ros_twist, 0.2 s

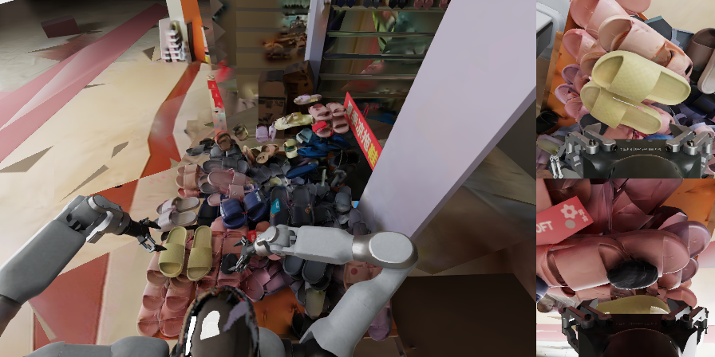R 387 44 310, 14 66 -73, -99 15 -6, 101. L 409 296 432, 22 -44 -87, 90 44 0, 101. Camera -101 -65 1274, 70 -5 -71, -4 -100 3

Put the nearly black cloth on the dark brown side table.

right_twist: {linear: {x: -0.012, y: -0.045, z: -0.025}, angular: {x: 0.07, y: 0.04, z: -0.07}}
right_gripper: {position: 0.102}
left_twist: {linear: {x: 0.000, y: 0.000, z: 0.000}, angular: {x: 0.00, y: 0.00, z: 0.00}}
left_gripper: {position: 0.102}
